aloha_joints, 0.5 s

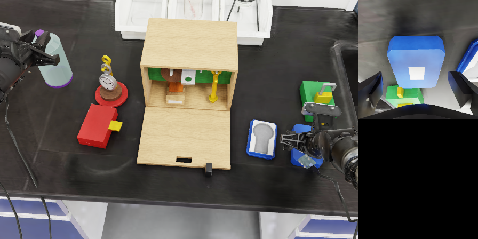R joints 1 118 -75 -9 23 16, 487 -314 47, 52 -7 -85, 14 99 1, 88. L joints 13 127 -99 62 -26 -54, 645 369 225, 97 -18 -18, 18 98 3, 20. Camera 17 -17 816, 56 4 -82, 7 -100 0
[0.232, 2.223, -1.719, 1.084, -0.459, -0.942, 0.23, 0.016, 2.055, -1.300, -0.151, 0.398, 0.285, 1.00]

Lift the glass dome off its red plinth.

[0.246, 2.273, -1.677, 0.969, -0.458, -0.843, 0.00, 0.016, 2.055, -1.300, -0.151, 0.398, 0.285, 1.00]
